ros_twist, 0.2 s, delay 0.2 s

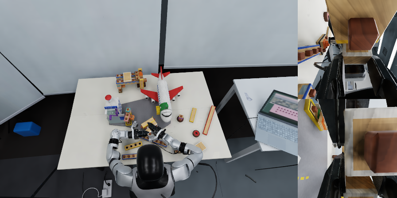R 334 -8 131, 72 69 0, 0 0 100, 31. L 269 4 134, -2 -100 1, -1 1 100, 31. Camera -83 6 1153, 52 -3 -85, -9 -100 -2

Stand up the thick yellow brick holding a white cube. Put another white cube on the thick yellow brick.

right_twist: {linear: {x: 0.000, y: 0.000, z: 0.000}, angular: {x: 0.00, y: 0.00, z: 0.00}}
right_gripper: {position: 0.018}
left_twist: {linear: {x: 0.016, y: 0.012, z: -0.003}, angular: {x: 0.00, y: 0.00, z: 0.00}}
left_gripper: {position: 0.018}
